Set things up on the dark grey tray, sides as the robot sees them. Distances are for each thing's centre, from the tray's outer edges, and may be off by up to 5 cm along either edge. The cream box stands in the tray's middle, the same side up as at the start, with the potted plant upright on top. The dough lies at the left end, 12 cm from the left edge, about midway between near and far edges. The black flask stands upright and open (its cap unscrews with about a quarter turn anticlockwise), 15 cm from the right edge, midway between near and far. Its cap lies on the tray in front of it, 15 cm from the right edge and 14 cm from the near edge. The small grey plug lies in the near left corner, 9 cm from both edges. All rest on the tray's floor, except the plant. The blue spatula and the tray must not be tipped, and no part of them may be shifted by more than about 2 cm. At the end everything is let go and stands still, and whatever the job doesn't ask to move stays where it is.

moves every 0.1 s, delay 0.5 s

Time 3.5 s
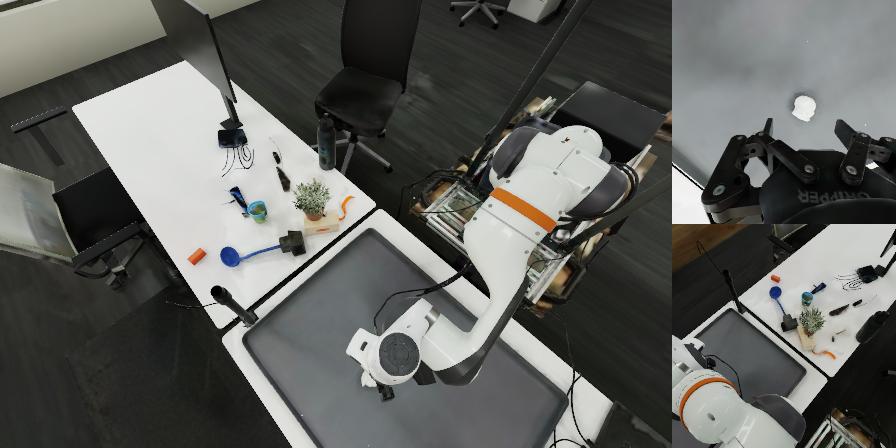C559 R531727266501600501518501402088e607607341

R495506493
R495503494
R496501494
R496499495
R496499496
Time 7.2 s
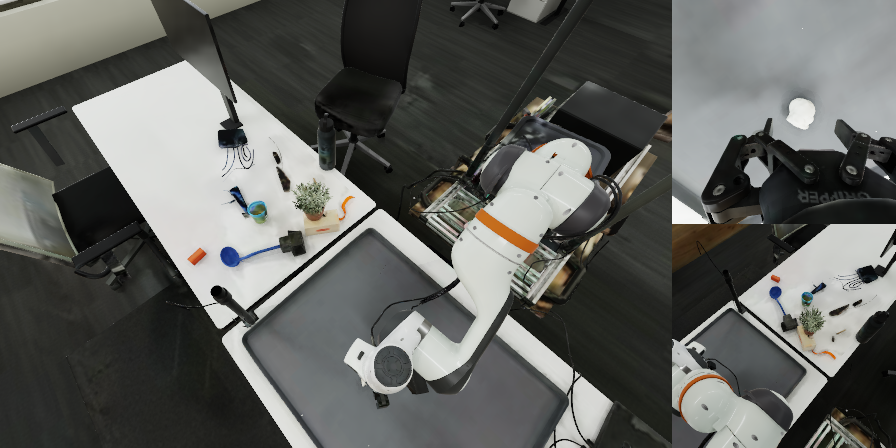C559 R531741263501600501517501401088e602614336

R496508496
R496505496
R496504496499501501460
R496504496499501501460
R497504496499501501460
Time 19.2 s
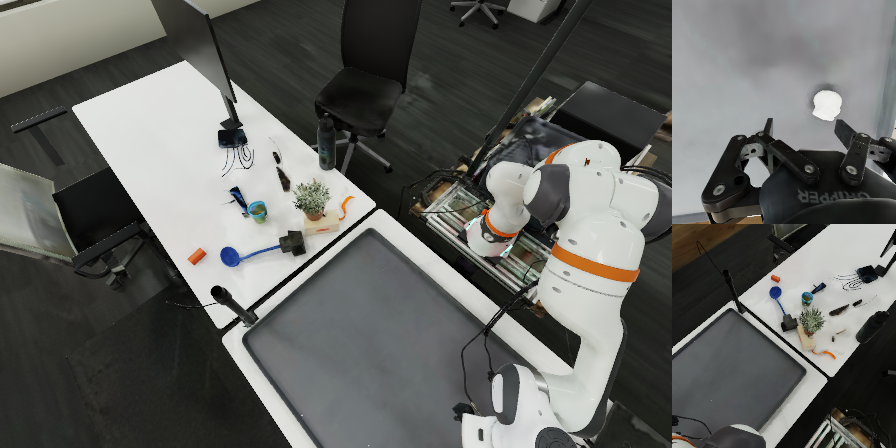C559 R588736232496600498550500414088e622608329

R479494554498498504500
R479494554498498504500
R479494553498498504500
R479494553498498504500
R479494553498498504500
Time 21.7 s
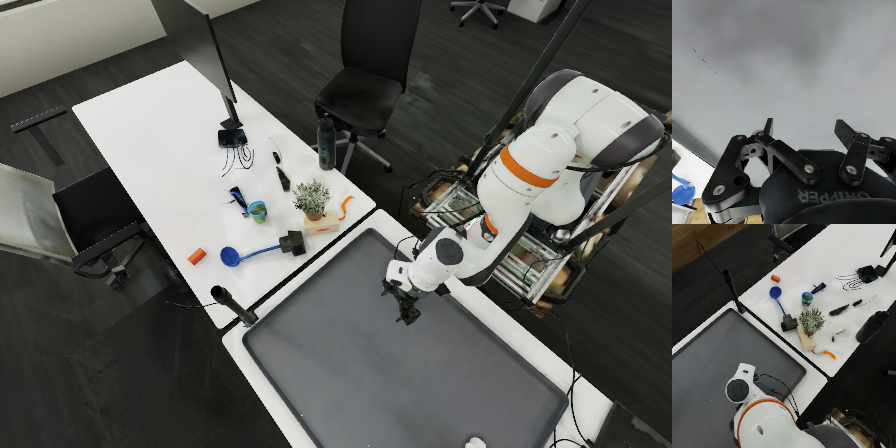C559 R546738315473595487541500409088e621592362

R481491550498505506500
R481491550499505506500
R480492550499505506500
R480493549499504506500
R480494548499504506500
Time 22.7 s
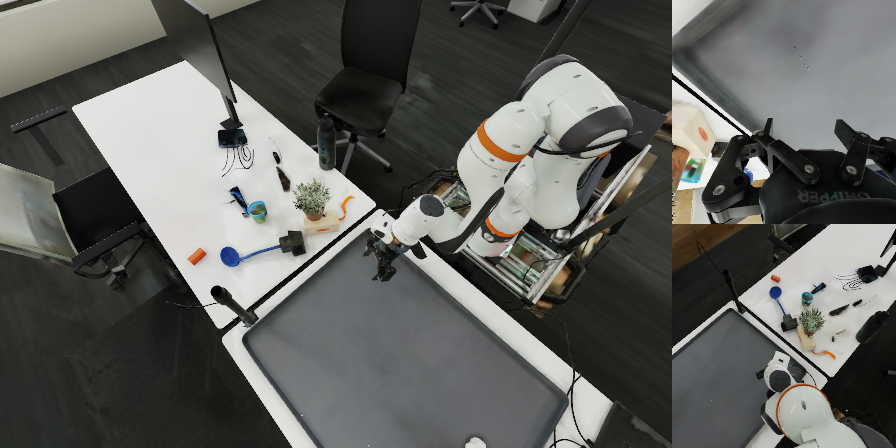C559 R530735349459591488528500404088e617592371

R473495548499504507500
R473495549499504507500
R473496550499503507500
R473497550499503507500
R472497550499503507500
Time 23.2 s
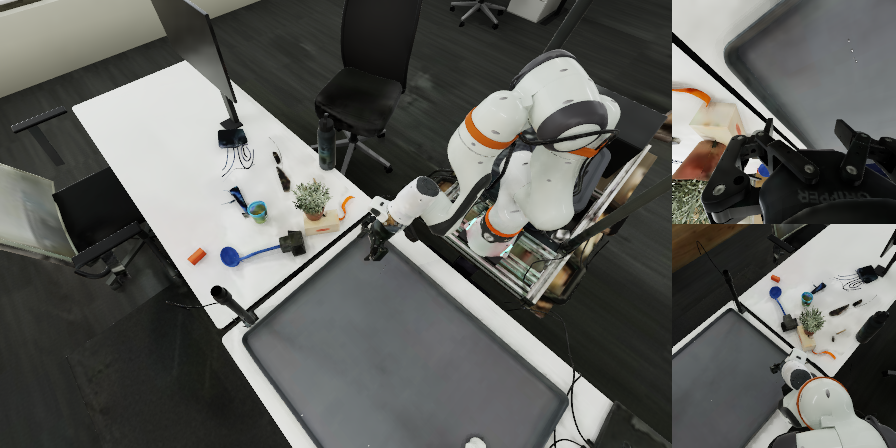C559 R525734366453587489522500402088e613593377

R471498549499503507500
R472499545499502507500
R476499536500501506500
R478501530500501505500
R480501525500500504500
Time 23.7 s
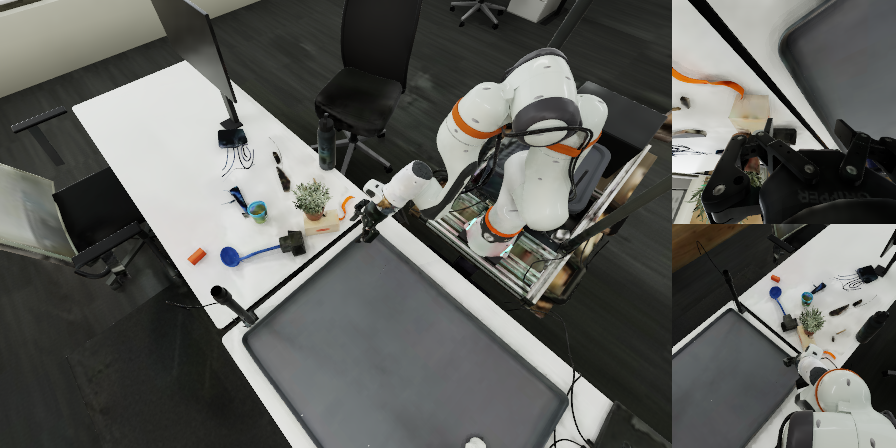C559 R518732382445583490518500402088e608596383

R481500522500500504500
R483500522500500504500
R485500520500501504500
R488500516
R488500513
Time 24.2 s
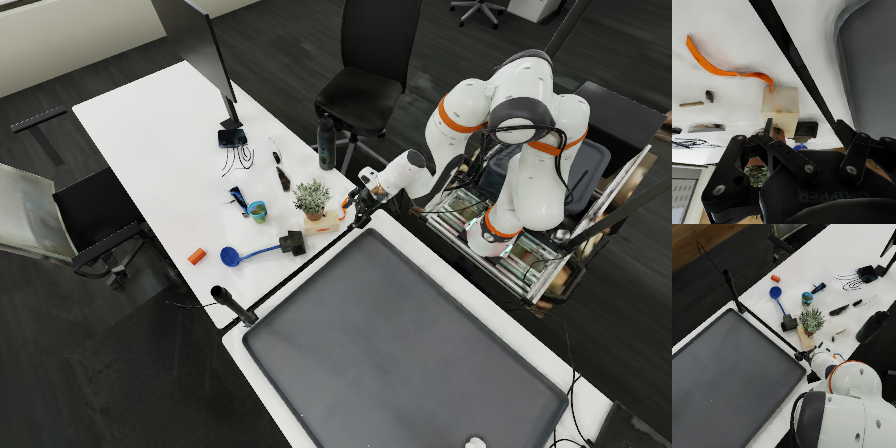C559 R511732394440580490516499401088e603600388

R487501513
R487501513
R486501513
R489501512
R490499510
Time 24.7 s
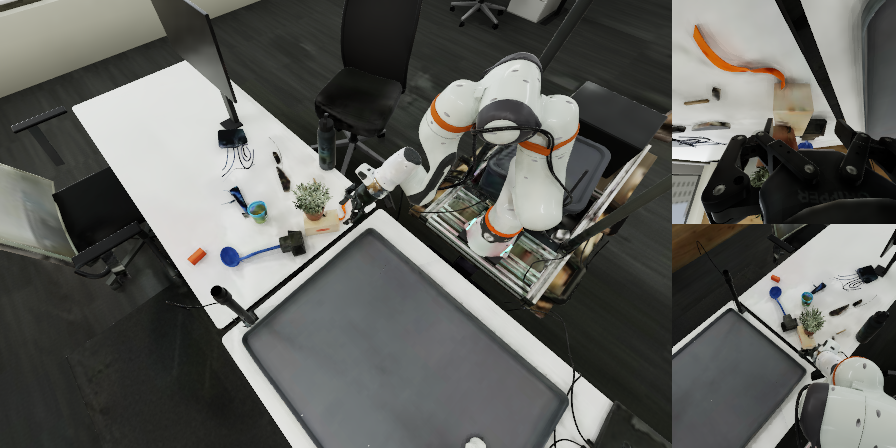C559 R508733398438578489516499401088e599603390

R492498508
R493497507
R494497507
R494497507
R495498506
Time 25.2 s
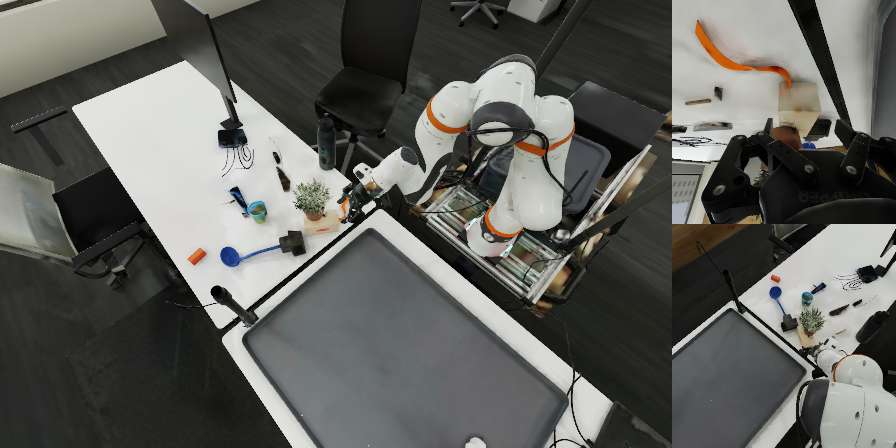C559 R506734400438578490515499401088e597604391

R496499505
R498500503
hold
hold
hold
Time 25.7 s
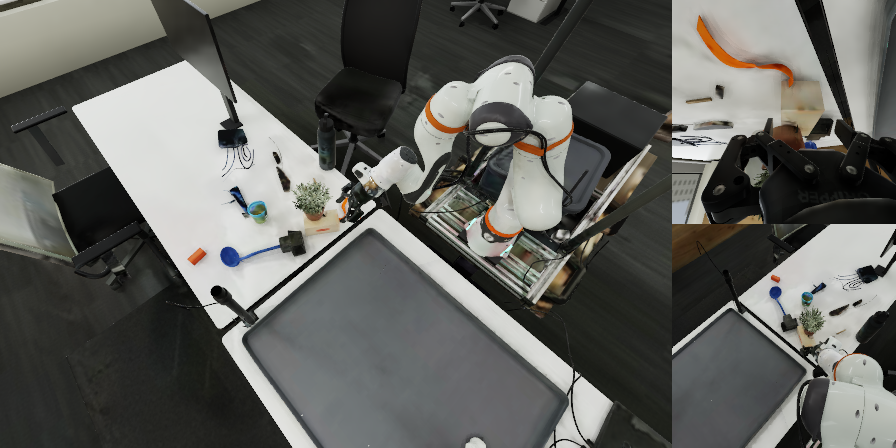C559 R505733401437577490515500401088e597605391

hold
hold
R497503497
R494507495500499501500
R490512494
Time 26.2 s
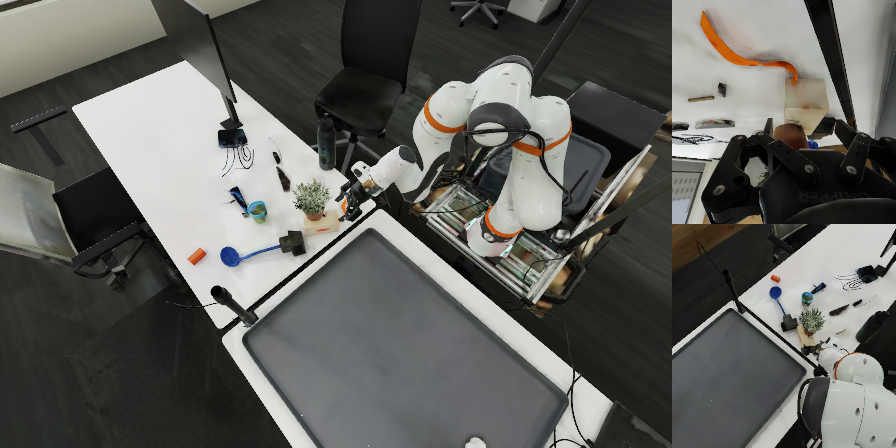C559 R504734402437577490515500401088e596606392

R486516493
R484518495
R483518496
R483517497
R483517497
R483516497
R483516497e488514504
R483516497e488514505
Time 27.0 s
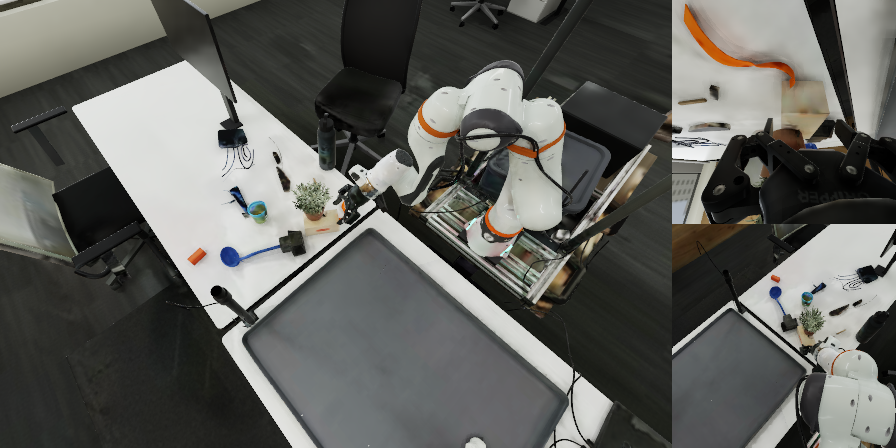C559 R502738400437577489516499401088e592609391

R484516498
R487513501
R490511502
R493507503
R495504503
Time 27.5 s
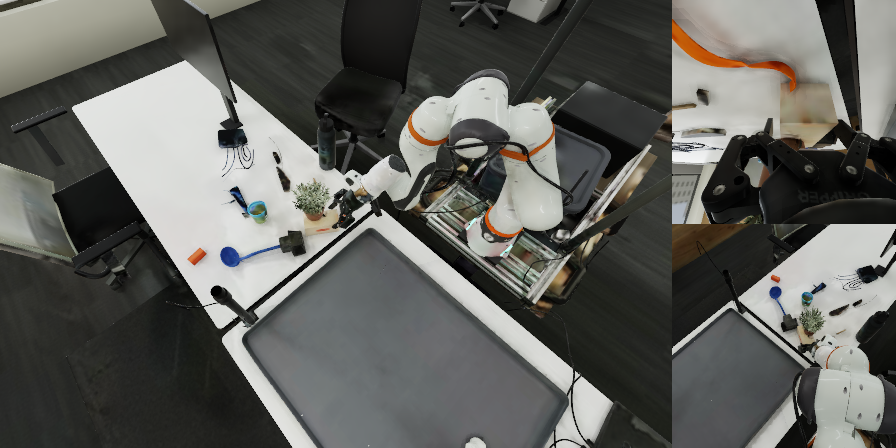C559 R497743399437577488516498401088e587614391

R496502502
R497501502
R497501502502500500460
R499502502502500500460
R500502502502500499460
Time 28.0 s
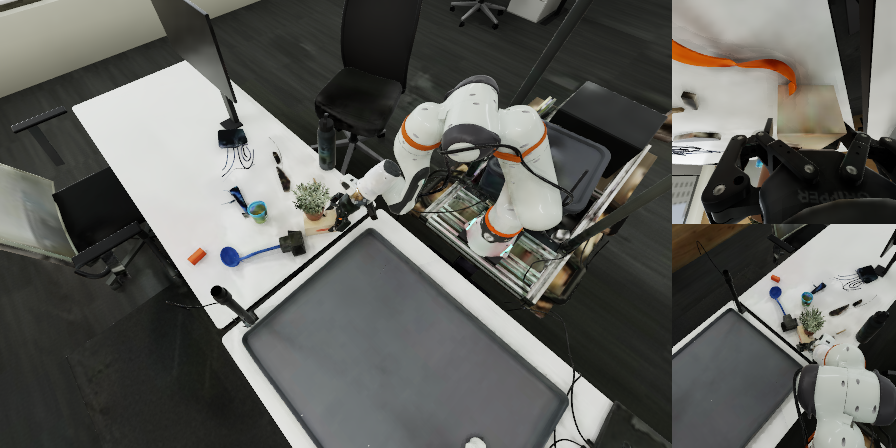C559 R494747398437577488516498401088e584617392

R501502501501500499460
R504504500501500498460
R504504500501500498460
R504504500501500498460
R504504500
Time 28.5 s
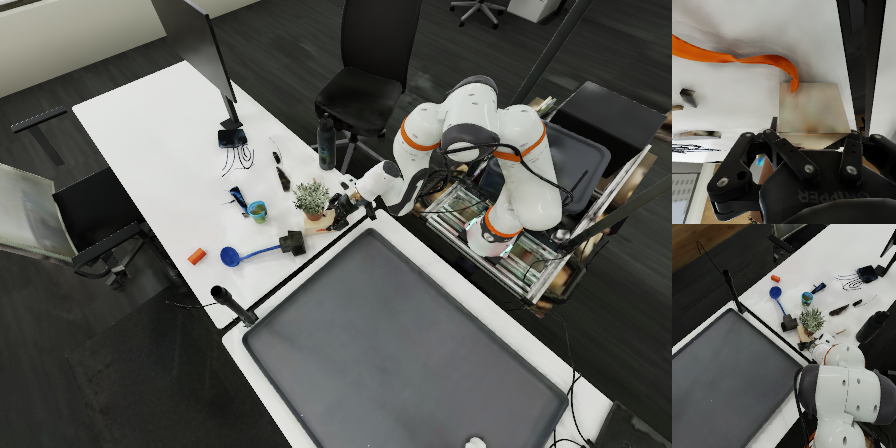C559 R493746399435575489516499401069e584617392

R504504500
R504504500
R504504500
R504504500
R504504500
R504504500
R504504500
R504504500
R504504500
R504501500
R504499500
R504494500
R504488500
R504486500
R504484500
R504484500e514486506
R505484500e513487506
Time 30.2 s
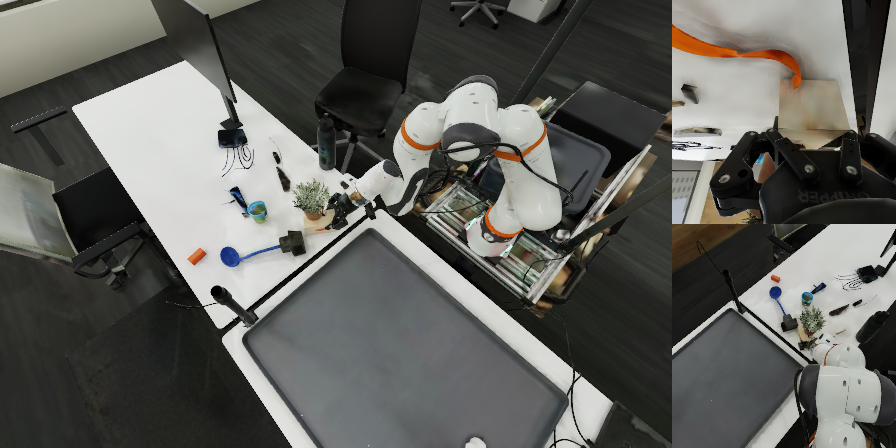C559 R493746399435576489516500401069e585617392

R505485500
R505485500
R505485500
R505485500
R504485500
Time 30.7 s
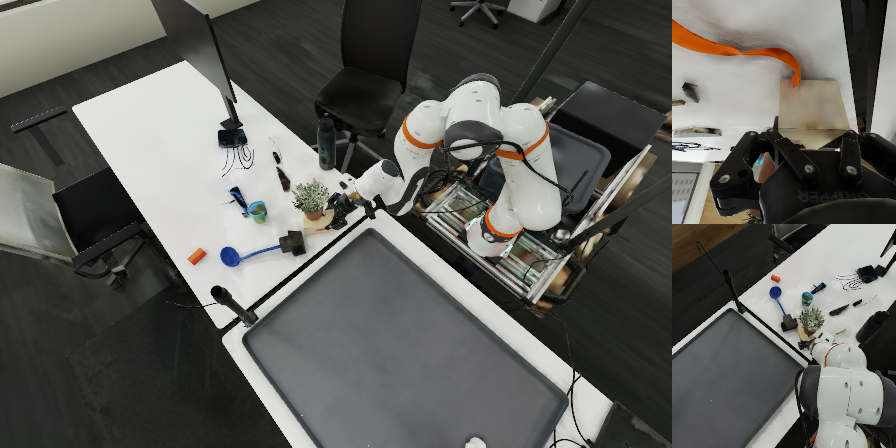C559 R492745399437577490516500401069e586616393

R502486499
R499489499
R498493498
R498498498
R498501499
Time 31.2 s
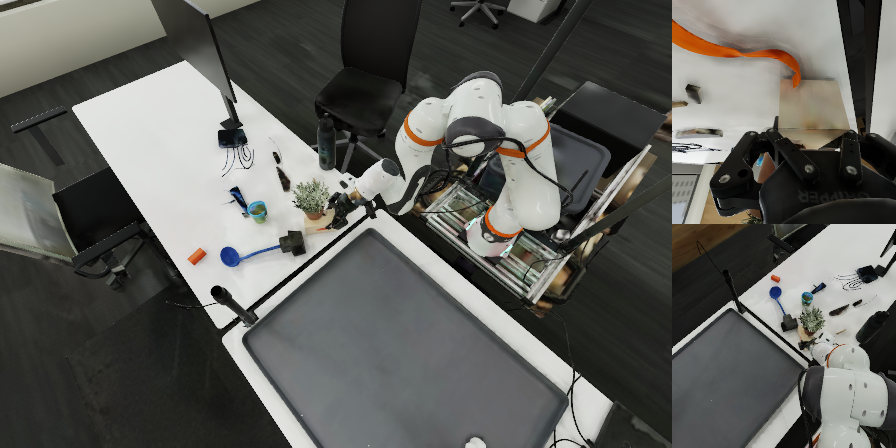C559 R494744399438577490516500401069e587615394

R498503499
R498503500
R498503500
R498499499
R499496499
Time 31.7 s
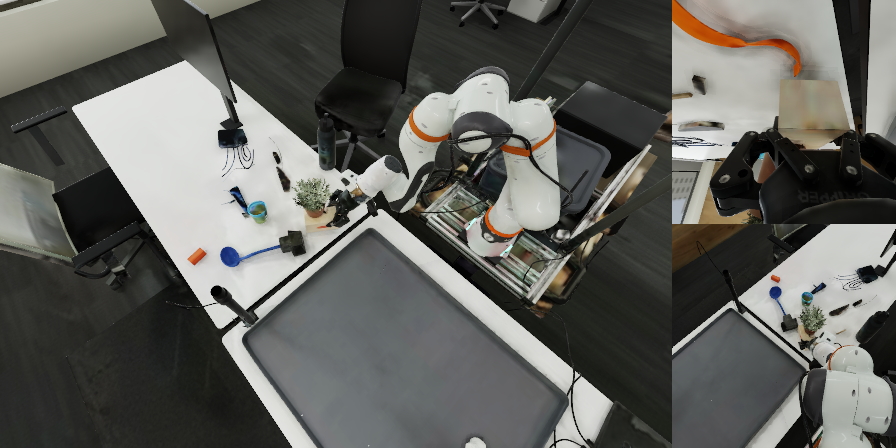C559 R494741399437577490517501401069e589612394

R500488496
R502480495500499500490
R505473490500498500490
R509470487501497500490
R515470483501496500490
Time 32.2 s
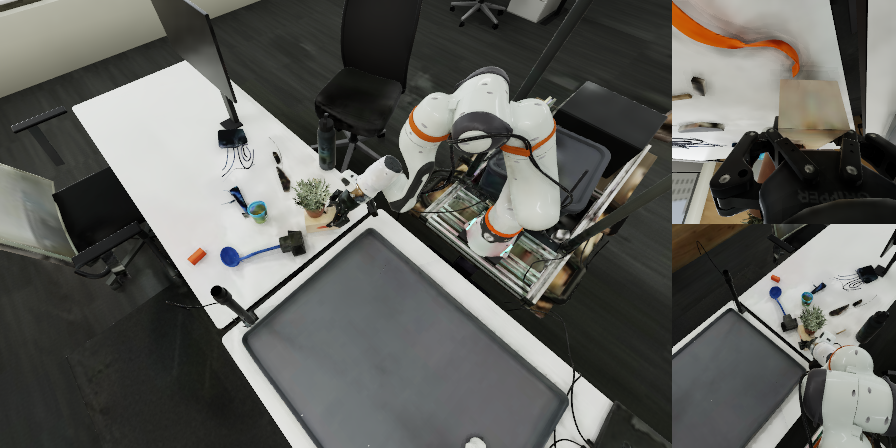C559 R494741399437577490516500401069e590612394

R520471478501496500490
R524474471500495500490
R527475466500494500490
R528477463500493500490
R528479460501492500490
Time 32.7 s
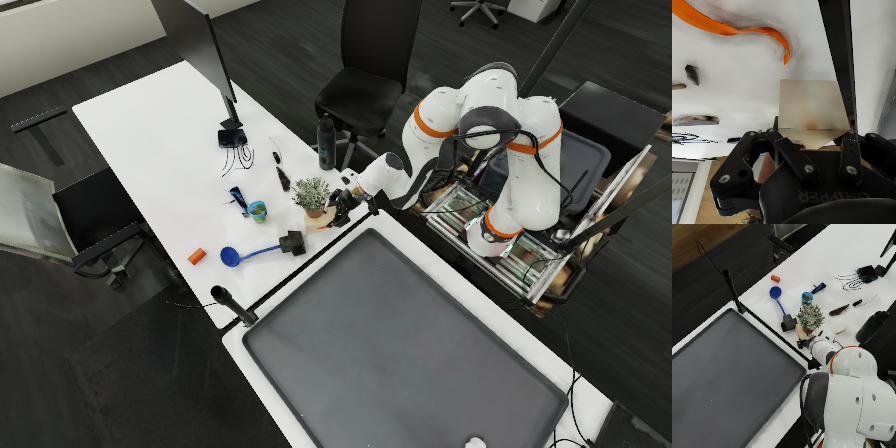C559 R495734395437577487520500402069e594608393

R528481459501492500490
R527483458501491500490
R525485457502490500490
R524488457502489501490
R522489459502490501490
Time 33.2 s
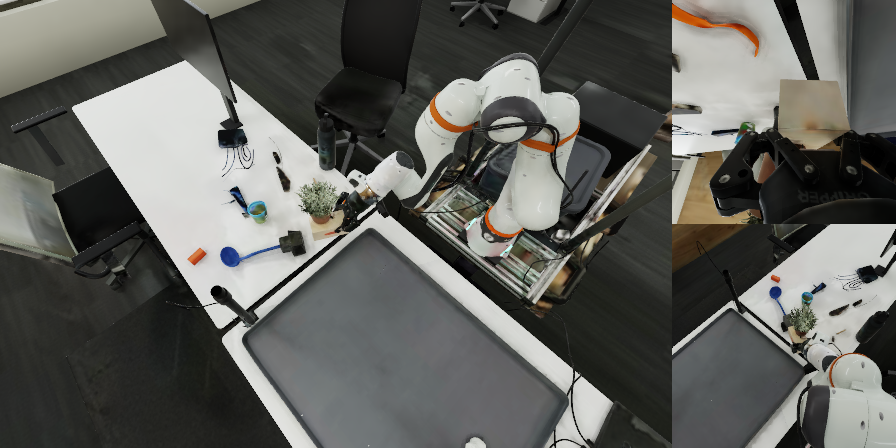C559 R503727382438576481528499404069e601601390

R521492458502489501490
R519493457502488502490
R518494458502488502490
R517496458502487502490
R516497458501487503490
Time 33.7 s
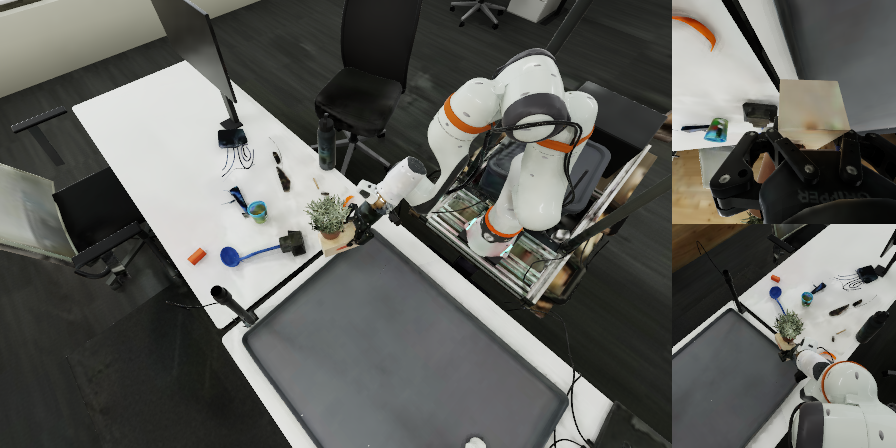C559 R512724366442577473539498408069e607597385

R515498457501487503490
R514498456501487503490
R514498455500487503490
R513498455500488503490
R513499456500488503490
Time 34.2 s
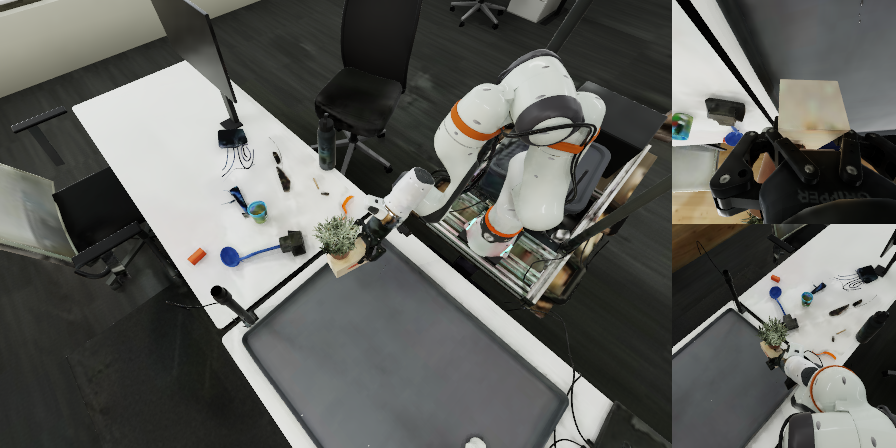C559 R519725349447578466552498415069e609596381

R513501456499488503490
R513502456499488503490
R513504455499488503490
R513505455499488503490
R513506454499488503490
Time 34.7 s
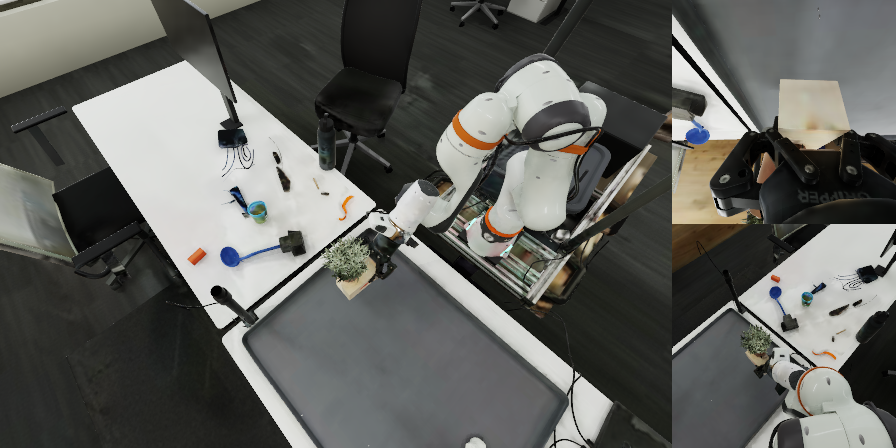C559 R526726333453578458565499424069e609596377

R513506454498488503490
R513506453498488502490
R512505453498488502490
R510505452498488503490
R508506451498488503490
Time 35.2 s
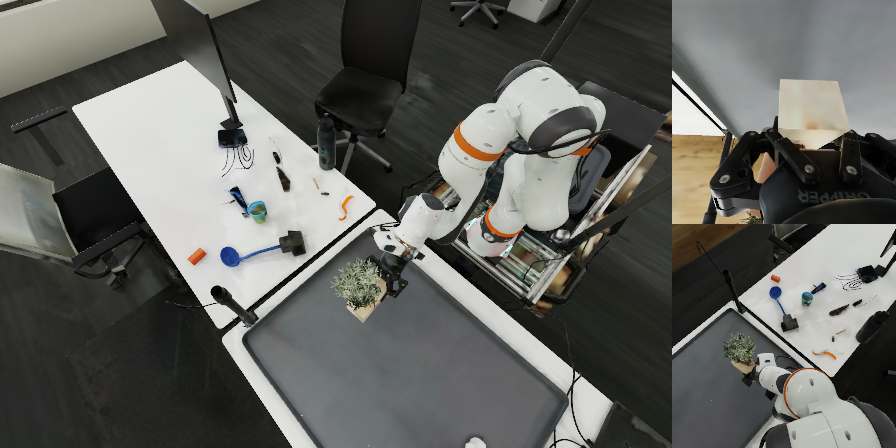C559 R534727317460578452576499435069e608596373

R508507451498489503490
R508508450498489503490
R508509450499489502490
R508511452499489502490
R507511453499489502490
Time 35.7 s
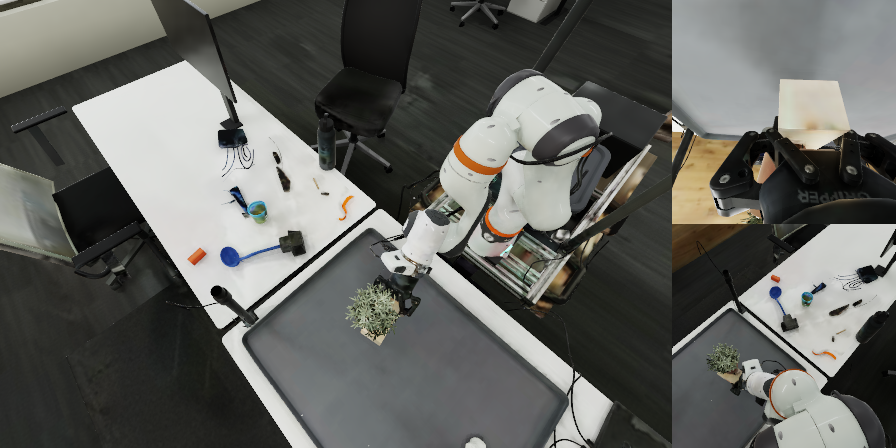C559 R542730301468578447585499447069e605598369

R505513457498490502490
R504514461498492502490
R500511471498494502490
R498513476499495502490
R497513479499496502490
